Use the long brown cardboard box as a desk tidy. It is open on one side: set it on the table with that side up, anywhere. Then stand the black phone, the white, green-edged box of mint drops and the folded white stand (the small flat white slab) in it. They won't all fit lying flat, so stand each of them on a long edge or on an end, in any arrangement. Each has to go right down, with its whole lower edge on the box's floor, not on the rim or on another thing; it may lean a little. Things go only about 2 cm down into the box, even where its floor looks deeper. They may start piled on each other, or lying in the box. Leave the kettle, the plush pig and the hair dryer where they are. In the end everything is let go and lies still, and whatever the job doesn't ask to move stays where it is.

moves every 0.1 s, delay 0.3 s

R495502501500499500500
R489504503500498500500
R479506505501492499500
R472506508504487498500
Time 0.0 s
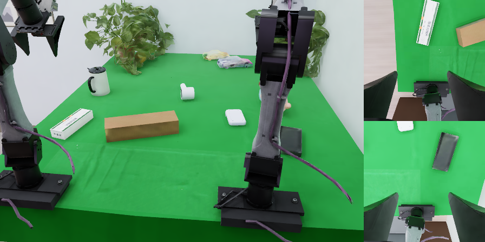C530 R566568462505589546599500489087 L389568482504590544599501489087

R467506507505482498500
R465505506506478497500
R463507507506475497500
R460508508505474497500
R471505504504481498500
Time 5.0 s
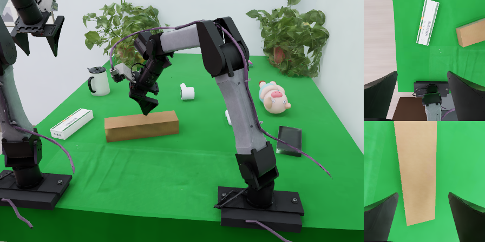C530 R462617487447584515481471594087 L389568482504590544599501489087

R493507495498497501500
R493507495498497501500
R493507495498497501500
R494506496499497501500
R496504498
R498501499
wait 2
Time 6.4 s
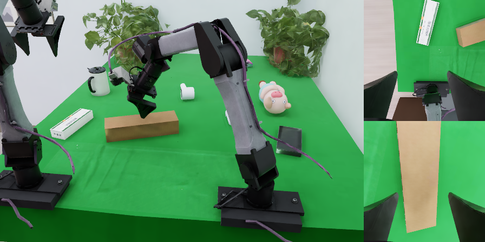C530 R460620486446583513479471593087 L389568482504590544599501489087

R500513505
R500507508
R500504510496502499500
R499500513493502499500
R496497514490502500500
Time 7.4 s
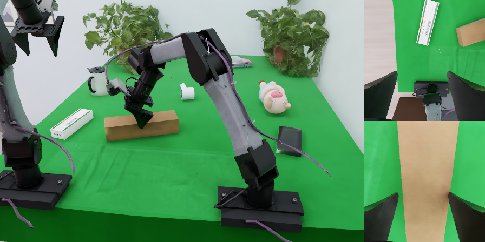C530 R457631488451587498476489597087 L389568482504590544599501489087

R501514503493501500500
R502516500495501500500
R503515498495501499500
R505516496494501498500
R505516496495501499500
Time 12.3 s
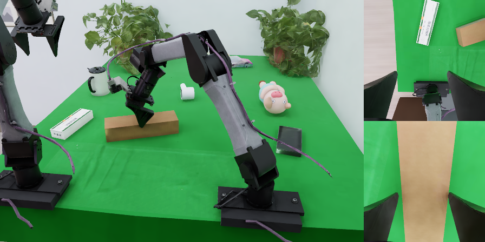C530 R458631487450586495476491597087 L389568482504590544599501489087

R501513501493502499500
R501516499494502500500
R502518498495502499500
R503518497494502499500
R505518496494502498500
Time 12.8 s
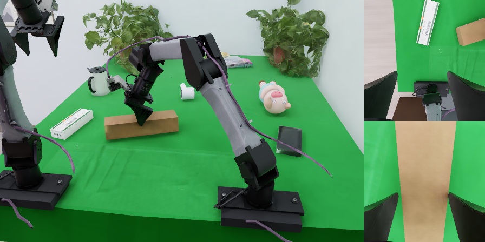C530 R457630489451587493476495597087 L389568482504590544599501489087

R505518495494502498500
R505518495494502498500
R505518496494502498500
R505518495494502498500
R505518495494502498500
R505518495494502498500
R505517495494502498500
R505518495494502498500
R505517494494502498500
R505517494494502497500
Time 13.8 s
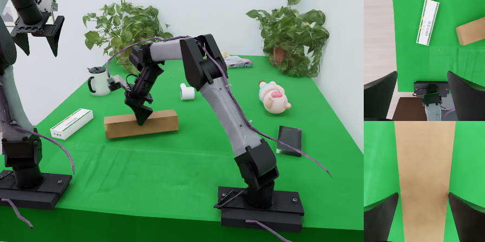C530 R457630490450586493477494597087 L389568482504590544599501489087

R506517493494501497500
R506517494494501497500
R506513494496502498500
R505508494498502498500
R506500492500501498500
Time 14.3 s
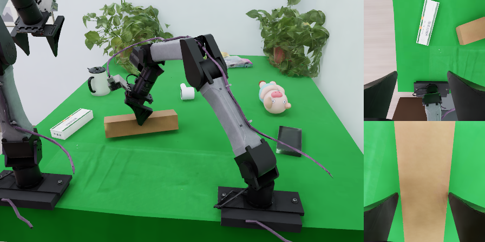C530 R456631490449586493477494597087 L389568482504590544599501489087

R507491490503501498500
R507490490504501498500
R506488491505502498500
R506490495504502498500
R505490497504502498500
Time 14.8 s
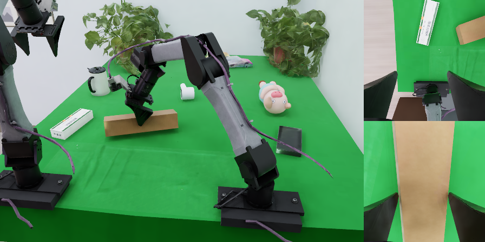C530 R456631490447585496477490597087 L389568482504590544599501489087

R504489498503503499500
R504489499503503499500
R504489500503503499500
R504489500502502498500
R504489500502502498500
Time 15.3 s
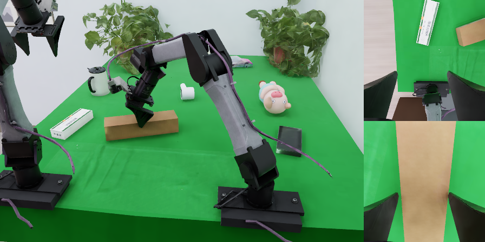C530 R457631488448585498476488596087 L389568482504590544599501489087

R504489501502502498500
R503489501503502499500
R503488501503502499500
R504489500502502498500
R504489500502502498500
R504489500502502498500
R504489501502502499500
R504489501502502499500
R503489501503502499500
R503489501502502499500
R504489500502502499500
R503489501502502499500
R504489501502502499500
R503489501502502499500
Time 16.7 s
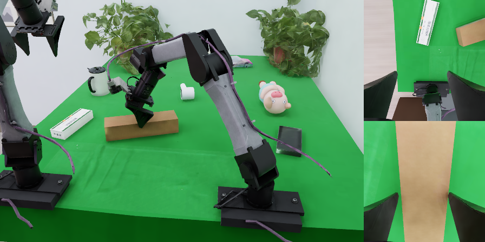C530 R457631488448585499476487596087 L389568482504590544599501489087

R503489502502502499500
R503489502502502499500
R503488502502502500500
R503488502502502500500
R503488502502502500500
R503489502502502500500
R503489502502502500500
R503489502
R503489502
R503489502
R503489502502502500500
R503488502503502500500
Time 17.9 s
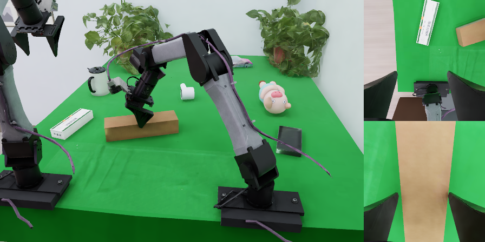C530 R457631487448586498477488596087 L389568482504590544599501489087

R502487503503501500500
R501486503503501501500
R499485505504501502500
R498485506504500502500
R497485506505500503500
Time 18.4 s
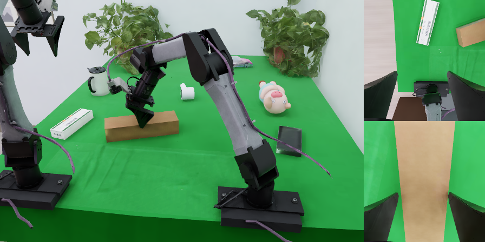C530 R458631487449586499478488597087 L389568482504590544599501489087

R496484507505500503500
R496484507505500503500
R496484507505500503500
R496486507504500503500
R496489506504500502500
R497491506504500502500
R497492506503500502500
R497492506503500502500
R497492506503500502500
R497492505503500502500
R497492506503500502500
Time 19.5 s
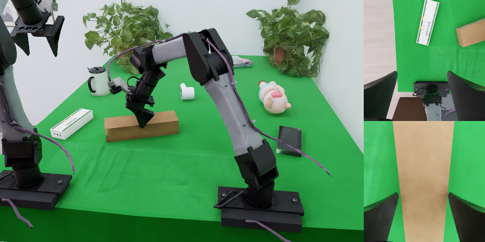C530 R458631487450587500479488597087 L389568482504590544599501489087

R496492505503500502500
R496492505503500502500
R496492505503500502500
R496492505503499502500
R496492505503499502500
R496492505503499502500
R496492505503499502500
R496492505503499502500
R496492505503499502500
R497492504502499502500
R497493504
R497493504502499502500
R497493504502499502500
R497493504502499502500
R497493504
R497493504
R497493504
R498494502
R499496501
R499497500
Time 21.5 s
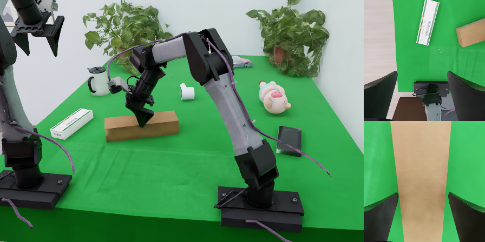C530 R458630488449586501479486597087 L389568482504590544599501489087

R499497501
R500500500
R500503500499500500500
R501508499
R502512497497500498500
R502513497497500498500
R502515497497500498500
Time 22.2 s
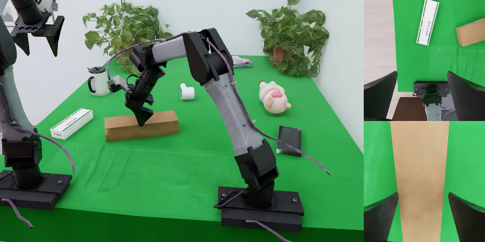C530 R457630489449586502478485597087 L389568482504590544599501489087

R503518497496500497500
R503521496495500497500
R503521496496500497500
R503523496495500497500
R503525496495500496500
R503524496495500497500
R503522496495500497500
R503519496496500497500
R503518496496500497500
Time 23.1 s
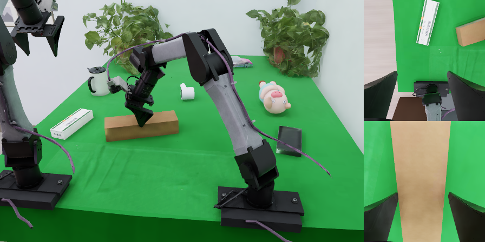C530 R457631489449586501478486597087 L389568482504590544599501489087

R503518496496500497500
R503518496496500497500
R503518496496500497500
R503518496496500497500
R502516497497500498500
R502510498
R501504498
R501503498
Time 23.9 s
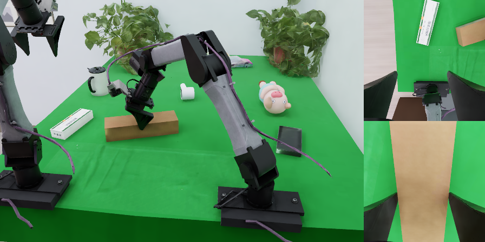C530 R458634488451587499478488597087 L389568482504590544599501489087

R501503498
R501503498
R501503498
R501503498
R501503498
R501503498
R502503498
R502503498
R501502498
R501501498
R501501498
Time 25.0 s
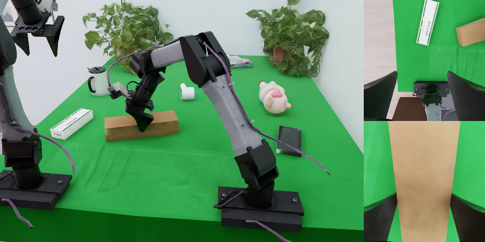C530 R458636488451587499478489597087 L389568482504590544599501489087

R501501498
R501502498
R501501498499500500460
R501501498499500500460
R502501498499500499460
R501501498499500499460
R501501498499500500460
R501501498
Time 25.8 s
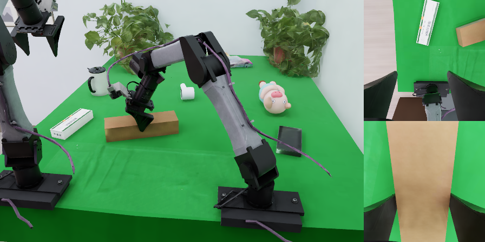C530 R458636488451587499478489597083 L389568482504590544599501489087

R502501498
R501496499
R501490499501500501490
R499475501503500504490
R498460502506500506490
R498461502506500506490
R497453504511499509490 L505503502
R497451504515498511490 L509505505
R501456504519496511490 L520512510
R503461504521495511490 L528517514
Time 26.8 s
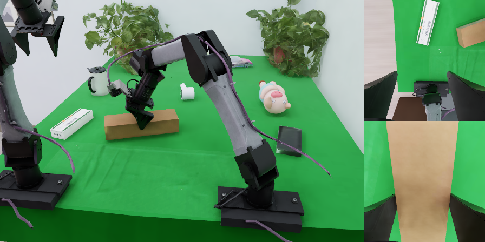C530 R458633488449586501478486597083 L390569482504590544599501489087

R505469502517495507490 L524516511499498500500
R508473503516496506490 L523517512497498495500
R509472506519496507490 L526519515496498491500
R509472506518496507490 L526518513496500490500
R512469508519496507490 L532520512494502485463
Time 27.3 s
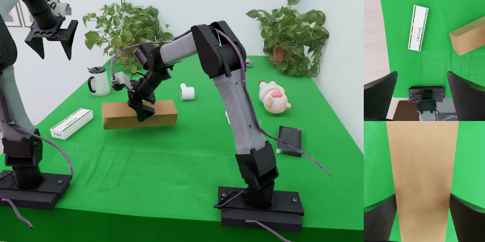C530 R457624490437576516477462590083 L400573487508589545599498487087

R515467511521496508490 L537519513494503481463
R515470509517497507490 L534516510494503482479
R514470508517496507490 L537517509493504481500
R513469509519495508490 L540517511494504479500
R513471508518496507490 L538515510494504481500
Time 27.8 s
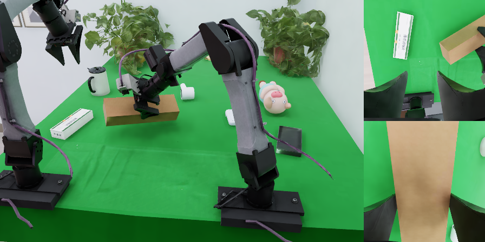C530 R460621492430566527476443579083 L408580493519589541598484487051

R515471508518496507490 L539518508492505480500
R515470508519495508490 L542518510493505479500
R514472507517495507490 L539516508493505480500
R515471507518495507490 L541517506492505480500
R514470507520494508490 L542516508492505479500
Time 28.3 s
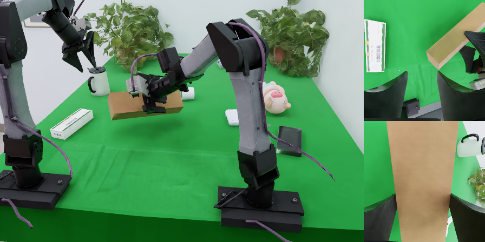C530 R464617495423553536479426564083 L420587499540584536592463486051

R514471506518495507490 L539515506492505480500
R515473506518495507490 L540516505491505479500
R515472506519494508490 L542516506491505478500
R513474505517495507490 L538513504491505480500
R514479505517495506490 L539515502489505479500
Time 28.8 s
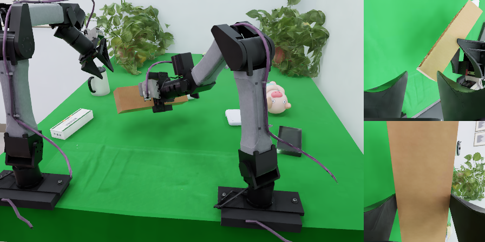C530 R469612499417537541484412545083 L433594506560574530580442484051

R513483505518494506490 L540515504490505477500
R512490504513495504490 L533512500490505481500
R512499503511496503490 L533513496487506480500
R511496503513495505490 L535511500489506478500
R509497503509497503490 L527508497490506483500
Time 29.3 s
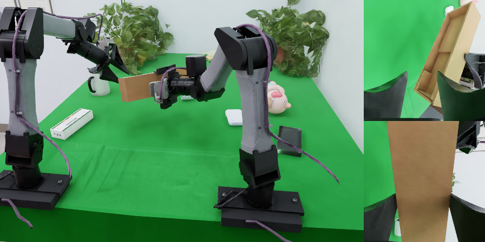C530 R474603502411515543493402520083 L447601512577558525563424484051

R512499505506497502490 L524510491487506484500
R513493506508497503490 L524507495490506483500
R512493506507499502490 L519505494491505486500
R510495506503499501490 L517509490487506487500
R509492506503500501490 L517508492489506486500
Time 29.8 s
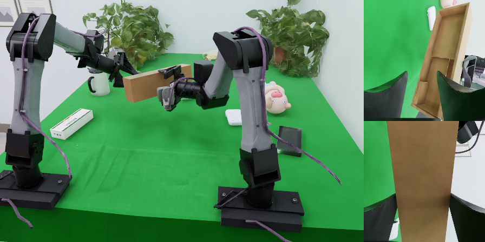C530 R477602503408504540498400505083 L457605516589541519544411486051

R508491506503500501490 L513506492490505489500
R507491506503501501490 L512508489488505490500
R504492505 L512506491490505489500
R504492506 L510506491491505492500
R504493506 L509509489488505492500
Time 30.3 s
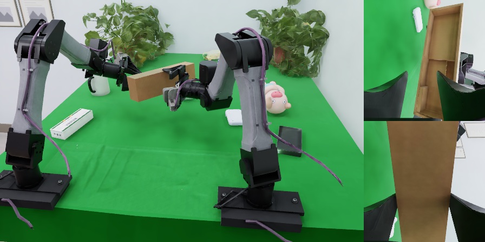C530 R480602504407502538499400502083 L463607518595527515528405488051

R504493506 L510508491490505491500
R504492506502502501490 L509508491489506490500
R504492506502502501490 L509509489487506491500
R504492506502502501490 L507509489486506492500
R504492506502502501490 L506508489486505493500
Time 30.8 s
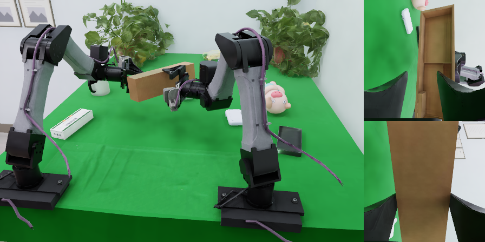C530 R480601504407501537499400502083 L466607518598513512515402488051

R504492506502502501490 L505508490487505494500
R504492506 L505508491488504496500
R503493506 L504509492489504498500
R502493505 L504508493492503498500
R501495503 L503507494495503499500
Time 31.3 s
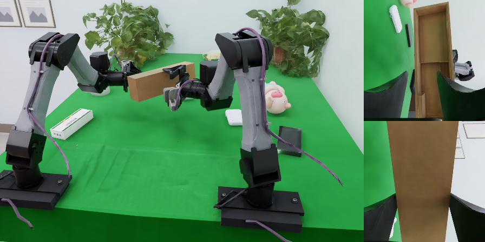C530 R480601504407501538499400502083 L468607517600502509503400493051

R500496502 L503508494495502500500
R500496502 L503508494496502501500
R500496502 L503508495497502501500
R500496502 L503507495498502500500
R500496502 L503507495
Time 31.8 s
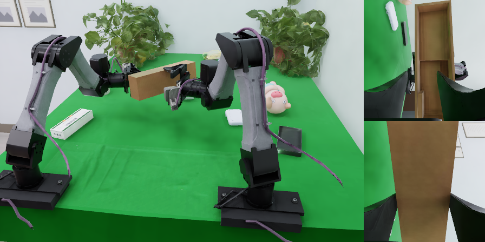C530 R481601505408501538500400501083 L468607517600500508500400499051

R500496502 L503507495
R500497501 L503508495498502501500
R500498501 L503508495498502501500
L503508495
L503508495
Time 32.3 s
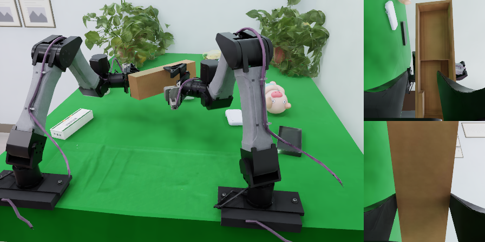C530 R481600505408500538500400501083 L468607517600499508499400499051

L503508495
L503508495
L502507496
L501506497
L500503499
hold
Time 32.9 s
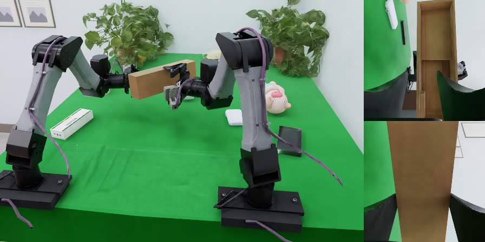C530 R481600505408500538500400501083 L469608516600500507500400500051

hold
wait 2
L504502496501502500500
L508502493
L511501491500503500500
L511500491500503500500
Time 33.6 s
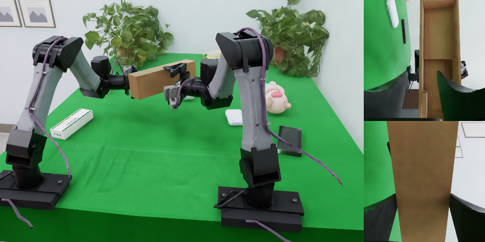C530 R481600506408500538500400501083 L469609515600500506500400501051

L508500493501503500500
L507500495
L505500496500502500500
L506500496
L506500496500502500500
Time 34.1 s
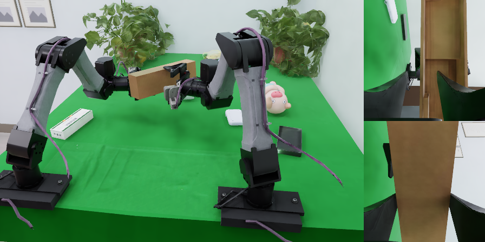C530 R481600506408500539500400501083 L473610512600500501500400501051

L506500496
L504499498
L502499500
L500499501501500500460
L500499502501500500460
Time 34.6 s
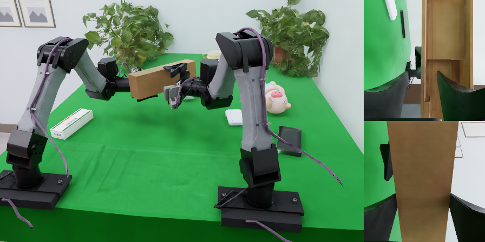C530 R481600506408500539500400501083 L475610510600501499501400502051

L500498502501500500467
L500498502501500499489
R500498500 L500498502501499499494
R500498500 L500498502501499499494
L500498502501499500494
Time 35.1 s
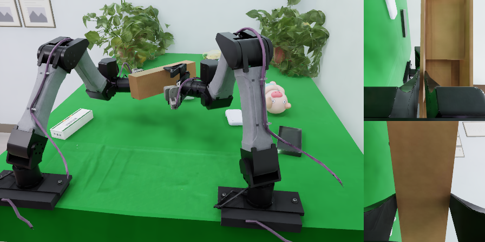C530 R481600506408501539500400502083 L476610509600501498501400502008

L500499502
L500499502
L500499502
L500499502
L500498502
L500498502
L500498502
L500498502
R500499500501500500514 L500498502
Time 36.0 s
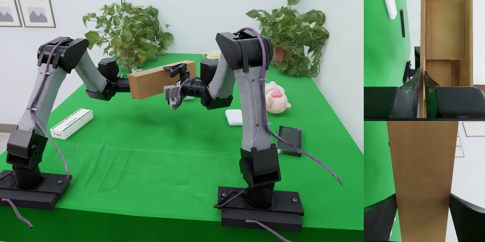C530 R481600506408501539500400502083 L476610509600501498501400502007

L500498502
L500498502
L500498501501500499495
L500498501501500499495
L500498501500500500495
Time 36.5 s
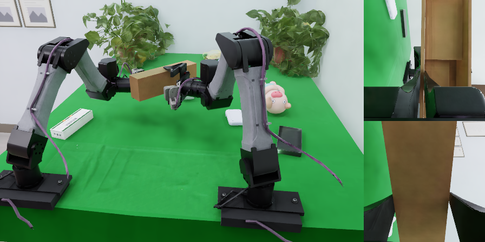C530 R481600506408501539500400502087 L476610509600501498501400502006

hold
hold
R505498497 L500497501
R510498495 L500497501
R523499489 L500497501
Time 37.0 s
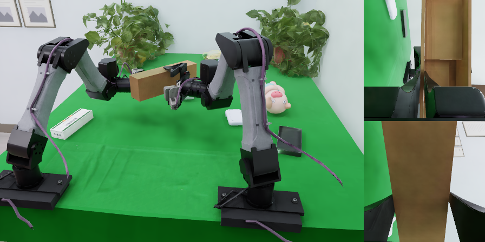C530 R481600506408500539500400502087 L476610510600501498501400502006

R535499484 L499497502
R544498482498503500500 L498497503
R543497479496504501500 L496497504
R540497479493509504500 L496497505
R537500479488513506500 L496497505
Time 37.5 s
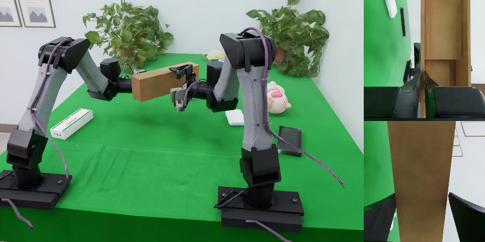C530 R488601504408500539501400501087 L477611508600501497501400502006

R533516479479515508500 L497496504
R535521483476518509500 L497496504
R538521486476520510500 L497496504501499499495
R539521486476522511500 L497496504503498500495
R539523487476522512500 L497496504507498501495
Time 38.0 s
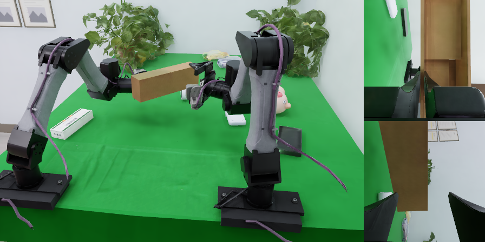C530 R504595497415496552506400502087 L477611508600501497501400501006

R539524487476522512500 L498494503512497502495
R539525487476522512500 L498490503519497502495
R538525486477522512500 L498483503525497503495
R538524487478523512500 L499478503530497504495
R537526487478523512500 L500477503533498504495
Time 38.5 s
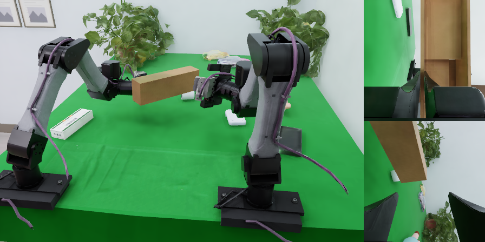C530 R520595492434501575521404519087 L477615508600506498506400498006

R537526487478523512500 L500479504534499504495
R537527486478523513500 L500481505534500505495
R536526487479523513500 L502481505534502506495
R535523488481523513500 L504477506536503506495
R534519490482523512500 L507472508538505505495
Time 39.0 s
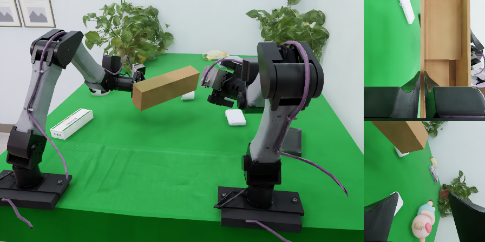C530 R533596489454511588536411529087 L476615509599516502516404476006

R534513491483524512500 L507469509538506505495
R533510492484524512500 L507469510537508505495
R533510492485524512500 L506471510536508506495
R531512492485524512500 L506472510536510506495
R530513491485524512500 L506472509535511506495
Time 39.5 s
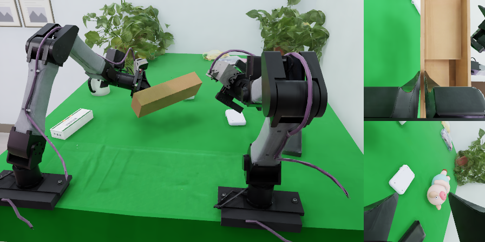C530 R546602485478528594554424535087 L475618507595530502527418449006

R529514491485524512500 L507471510535512505495
R529516491484524512500 L507470510534513505495
R528518491483524512500 L507471510533514505495
R526517491484524512500 L507472511532515504495
R525516491485524512500 L507475511531516504495
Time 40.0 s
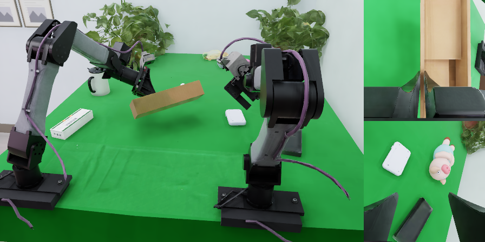C530 R558602483501542591571436529087 L476619507590544499528441424006

R524516491485524512500 L507478510529517504495
R523517491484524511500 L507484510527518505495
R521517490484525511500 L508489510526518505495
R520516490485525511500 L508496510523519505495
R520516490485525511500 L507500508521519505495
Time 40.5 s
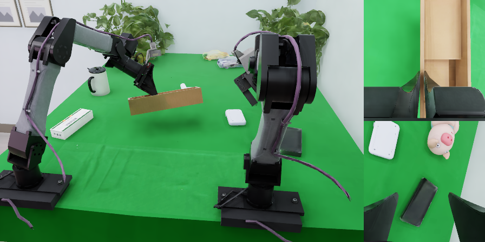C530 R568605481519560578584449519087 L476615507584555496516469406006

R519515491485525510500 L507508509518516503495
R517516491485525510500 L508514509516514502495
R515516490486525510500 L507522507510509500495
R514515490486525510500 L507526506506505499495
R513515490486525510500 L506522503503502498495
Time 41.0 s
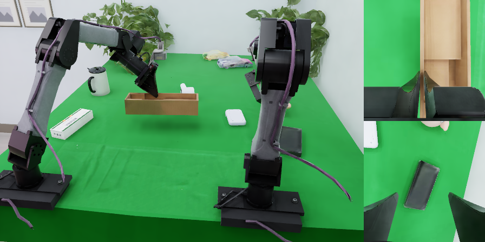C530 R577608479531576557592461502087 L476617508576564491494492400006

R512515491486525509500 L503521497
R512517491486523509500 L503514496
R512518491487522508500 L504508497497499499495
R514526491490517506500 L505504498497499499495
R513531491492512504500 L505503497497499499495
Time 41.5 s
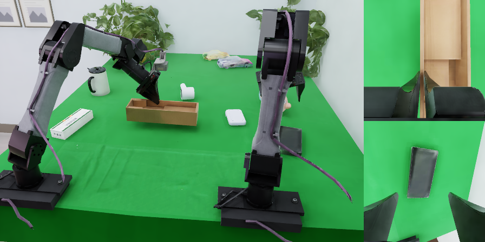C530 R583610478535588532594469482087 L477625510575566492488502401006

R510532490493508503500 L504503497497499499495
R504532489493505503500 L505503497497499498495
R498532486492504503500 L504503497497499498495
R494534483491503504500 L504503497497499498495
R494533482491503504500 L504502497497499498495
